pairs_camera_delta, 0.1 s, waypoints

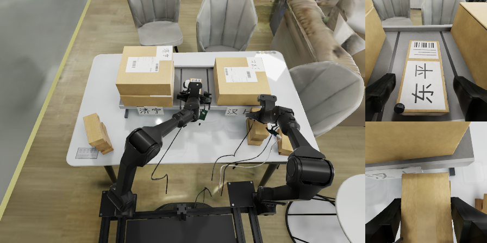R 358 -20 952, -3 2 100, 100 8 3, 62. L 60 -137 989, 10 -47 88, 99 10 -6, 83. Camera 954, -1 -50 -87

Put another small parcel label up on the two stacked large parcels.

R: position x=-20 y=-3 z=-39 rotation rx=+1.5 ry=-6.1 rz=+10.3 grip=-11 | L: position x=-2 y=+2 z=-7 rotation rx=-0.1 ry=+0.4 rz=+0.2 grip=+1
